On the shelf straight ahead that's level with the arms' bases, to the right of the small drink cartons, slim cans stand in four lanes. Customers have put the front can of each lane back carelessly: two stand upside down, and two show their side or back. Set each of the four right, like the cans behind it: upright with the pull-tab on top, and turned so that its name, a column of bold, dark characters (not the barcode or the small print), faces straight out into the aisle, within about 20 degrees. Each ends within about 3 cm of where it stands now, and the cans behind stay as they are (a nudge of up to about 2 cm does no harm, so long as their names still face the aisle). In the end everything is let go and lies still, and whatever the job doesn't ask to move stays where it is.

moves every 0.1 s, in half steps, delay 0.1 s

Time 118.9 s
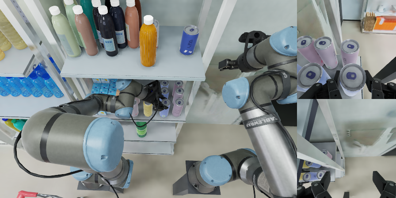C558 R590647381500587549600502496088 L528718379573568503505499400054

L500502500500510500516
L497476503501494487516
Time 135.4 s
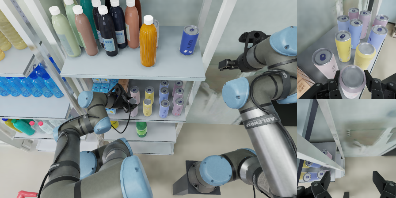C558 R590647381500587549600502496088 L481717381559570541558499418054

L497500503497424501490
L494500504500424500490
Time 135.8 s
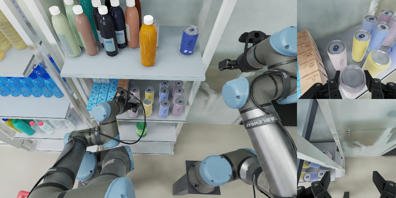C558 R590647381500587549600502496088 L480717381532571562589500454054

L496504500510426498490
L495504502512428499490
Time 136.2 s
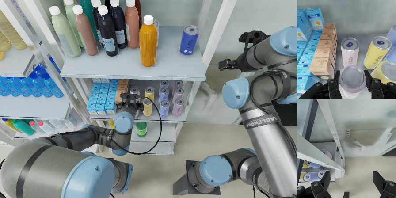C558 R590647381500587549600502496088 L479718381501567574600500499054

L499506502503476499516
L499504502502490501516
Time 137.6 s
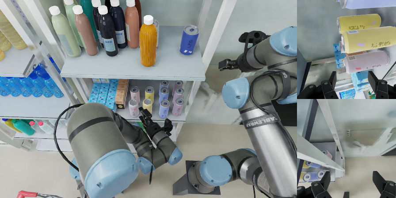C558 R590647381500587549600502496088 L489716365448516584492597476069

L481530503491528616500
L478532506486530616500
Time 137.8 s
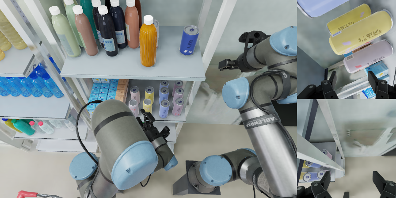C558 R590647381500587549600502496088 L487719365452499588456587477069

L471538511479534613500
L469544510472536614500
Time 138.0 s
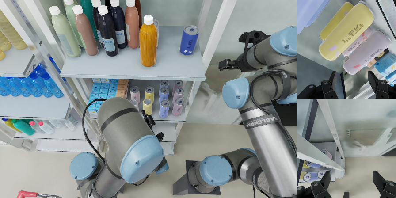C558 R590647381500587549600502496088 L485722365463488592426564479069

L465550515461538599500
L461556514452540590500
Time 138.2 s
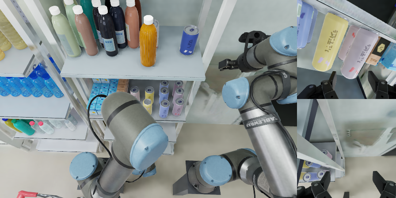C558 R590647381500587549600502496088 L483726366479486597407533484069

L472538509466524553500
L488516503484510521500
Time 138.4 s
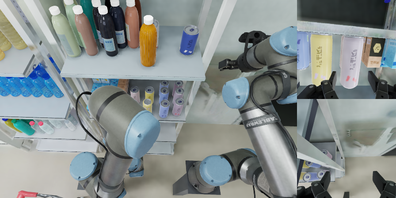C558 R590647381500587549600502496088 L479731368493497600400505493069

hold
hold
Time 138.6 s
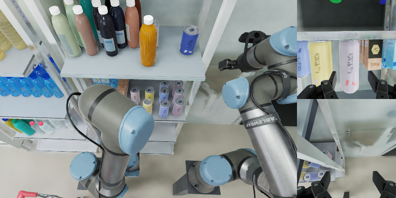C558 R590647381500587549600502496088 L478732368495500600400500495069

hold
hold
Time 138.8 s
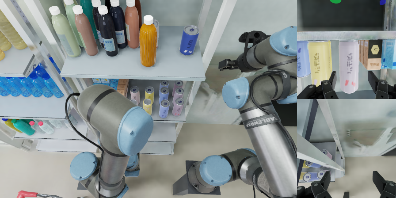C558 R590647381500587549600502496088 L478732368495501600400501495069

L502500525502506501500
L504502550502512501500
L503504563502512501500
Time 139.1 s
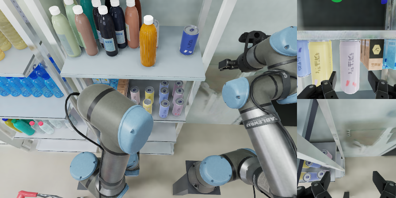C558 R590647381500587549600502496088 L479731370497500600400501497069

L504504556500510500500
L503502543
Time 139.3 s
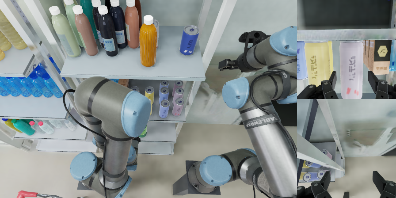C558 R590647381500587549600502496088 L479732376501500600400500501069

L500502535
L501500518500500500493
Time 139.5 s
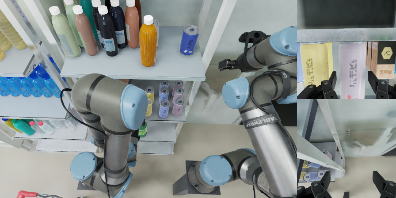C558 R590647381500587549600502496088 L479732380502500600400500502069

L499500508500500500493
L499500502499500502460
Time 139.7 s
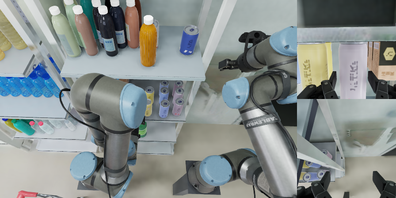C558 R590647381500587549600502496088 L479732381502500600400500502066

L501500503500500500460
L499490488501498498460
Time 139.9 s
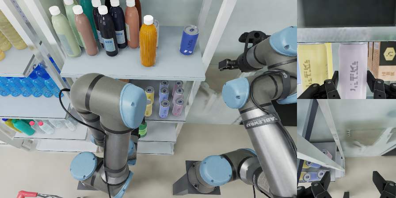C558 R590647381500587549600502496088 L479732381502500600400500502057

L499478473501496492460
L497472448501492468460
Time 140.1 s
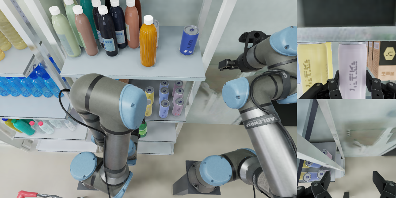C558 R590647381500587549600502496088 L479731380502500600400501502053

L498476436501488444460
L497484437503490409490
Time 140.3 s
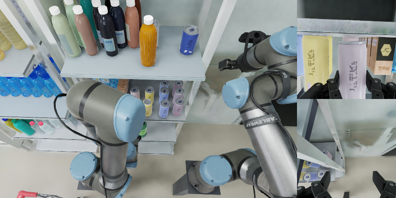C558 R590647381500587549600502496088 L479729376499499600401511499053

L499486454504492391490
L496490474506496376490
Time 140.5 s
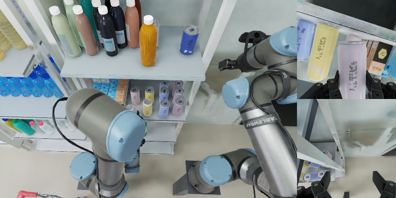C558 R590647381500587549600502496088 L479727370495499600408539496053

L500490485507498374490
L498494495509498375490
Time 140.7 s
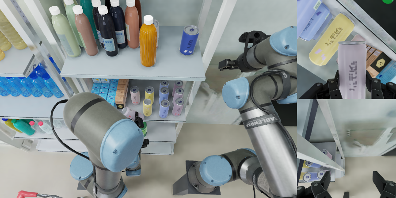C558 R590647381500587549600502496088 L479726368494500600430571496053

L500496496509500375490
L498498499508500377490
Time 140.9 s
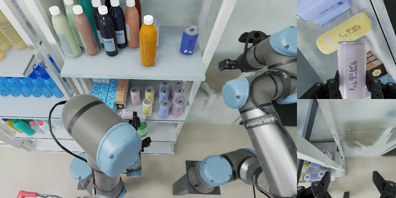C558 R590647381500587549600502496088 L479726367493499600463593498053

L498500499509502375490
L499500502506502376490
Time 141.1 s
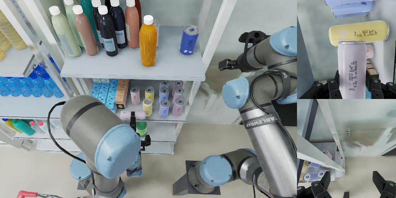C558 R590647381500587549600502496088 L478726367493499600501600501053

L499502502507504374490
L499504506506506376490
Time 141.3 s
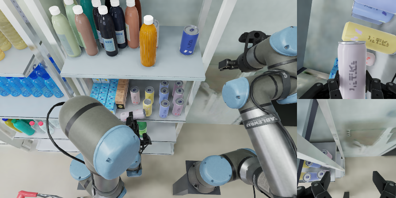C558 R590647381500587549600502496088 L478726367494500600539592503053

L500506511506506376490
L500508526503508379490
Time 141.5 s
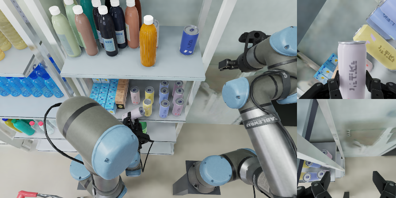C558 R590647381500587549600502496088 L478726368496499600571570503053

L500510539501510383490
L499512556500510410490
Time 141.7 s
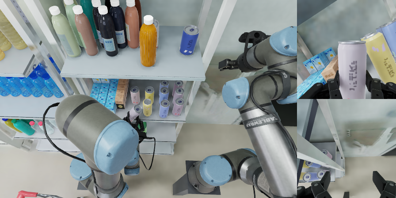C558 R590647381500587549600502496088 L479727370498500600592538502053

L500514565500508436490
L498516558500504470490
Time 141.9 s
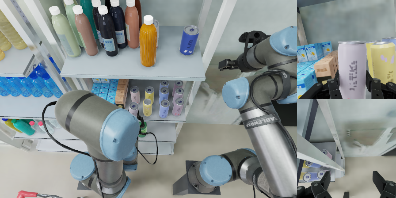C558 R590647381500587549600502496088 L479728375501500600599511499053

L501516548501500483490
L500510524
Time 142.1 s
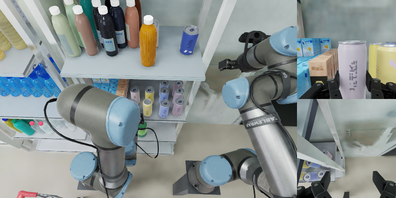C558 R590647381500587549600502496088 L479730380503500600600501497053

L501504513
hold
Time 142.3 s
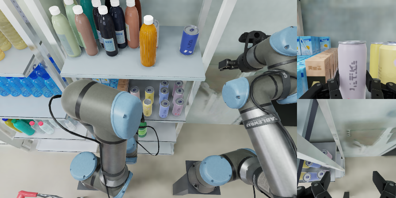C558 R590647381500587549600502496088 L479731383502499600600500498053

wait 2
L500506500
L500514500
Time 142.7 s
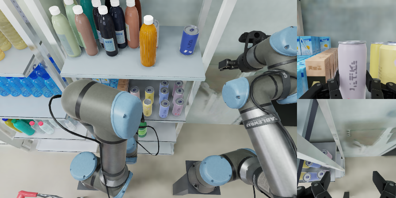C558 R590647381500587549600502496088 L479731383502499600600500498053

L500512500500500500515
L498506499500500500515
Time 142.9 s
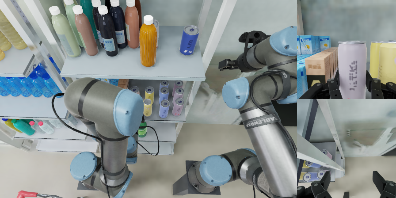C558 R590647381500587549600502496088 L479732383502499600600500498053

L498496464499500513515
L498492429499500528509
